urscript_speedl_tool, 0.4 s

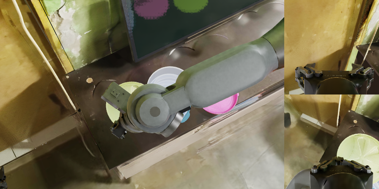R -69 860 264, -29 94 19, 55 0 83, 2. L -419 865 141, -16 58 80, 98 0 19, 102. Camera 1093, 0 92 38, 100 0 0

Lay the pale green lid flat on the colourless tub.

speedl(in_tool([-0.052, 0.118, -0.026, 0.00, 0.00, 0.00]), a=5) # right
rq_move(255) # right
speedl(in_tool([0.000, 0.000, 0.000, 0.00, 0.00, 0.00]), a=5) # left
rq_move(0) # left
